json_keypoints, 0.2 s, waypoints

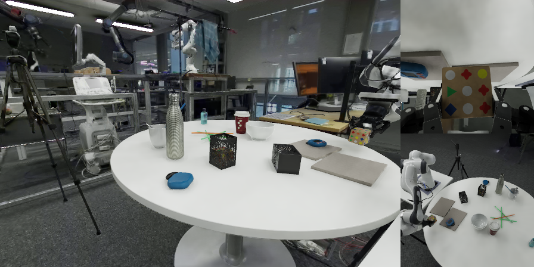R 390 -388 79, -2 80 -61, -100 -1 1, 57. Camera 71 625 300, 82 -51 -26, -53 -85 1
{"arm": {"points": [391.8, -483.5, 151.3, 428.2, -387.4, 78.4, 351.7, -388.5, 78.8]}}

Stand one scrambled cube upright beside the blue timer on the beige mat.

{"arm": {"points": [397.4, -430.7, 212.3, 414.8, -353.2, 120.4, 377.8, -352.6, 121.5]}}
